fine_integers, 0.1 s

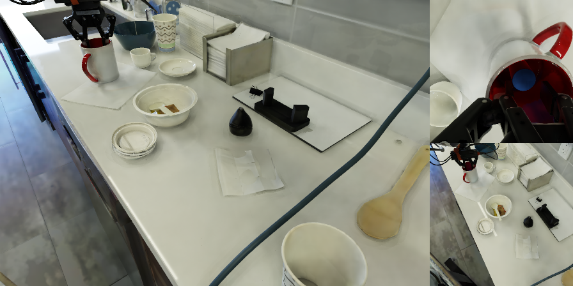R 602 293 93, -1 0 -100, -76 65 1, 38. Camera 64 -426 406, 67 40 -63, 51 -86 -1
60238,29301,9275,13052,-28441,-25,3798

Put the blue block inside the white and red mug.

60096,29143,15620,13077,-28454,27,3830
